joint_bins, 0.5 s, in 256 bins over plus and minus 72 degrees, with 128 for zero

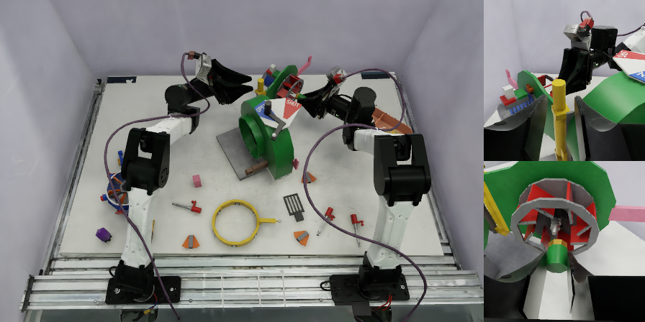R joints 0 120 70 50 -51 3, 534 -161 163, 62 78 0, 78 -62 -3, 22. L joints -14 139 103 83 63 -43, 508 15 265, 9 -94 33, -99 -10 -1, 31. Camera -165 18 971, 51 2 -86, -1 -100 -2

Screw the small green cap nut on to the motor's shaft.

128 128 128 128 128 128 0 128 128 128 128 128 128 98
